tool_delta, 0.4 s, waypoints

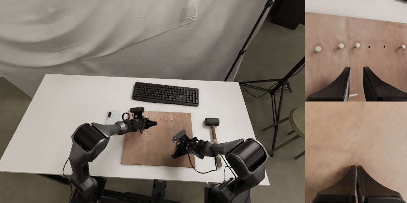R 156 925 324, -27 89 36, 79 0 61, 0. L -24 892 453, 33 81 49, 94 -31 -13, 16. Camera 946, 1 83 56, 100 -1 0

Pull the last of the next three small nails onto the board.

R470499503500489499500 L522504513508529528501
